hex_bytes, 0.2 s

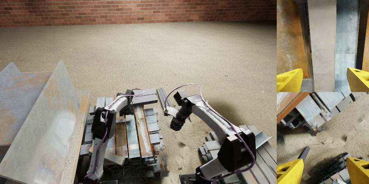R 220 693 408, -18 98 9, 47 1 88, 59. L -91 824 564, -1 98 17, 99 -1 12, 59. Camera 858, -1 71 70, 100 1 0

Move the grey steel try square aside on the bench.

8008008008008008006008018047F9800800800611
